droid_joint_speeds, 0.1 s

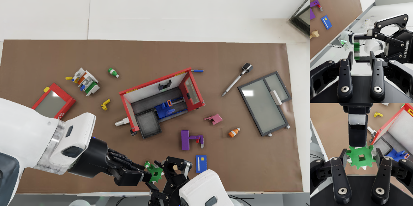R joints 35 -26 9 -116 15 119 -24, 335 12 439, 21 47 -86, 91 -41 0, 52. L joints -30 -16 6 -108 -56 87 6, 343 41 463, -38 -76 -53, -24 -47 85, 36. Camera 451 20 890, 14 -2 -99, 0 -100 2

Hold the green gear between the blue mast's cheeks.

[0.00, 0.00, 0.00, 0.00, 0.00, 0.00, 0.00, 0.86, 0.00, -0.01, 0.00, -0.03, -0.03, 0.03, 0.04, 0.59]
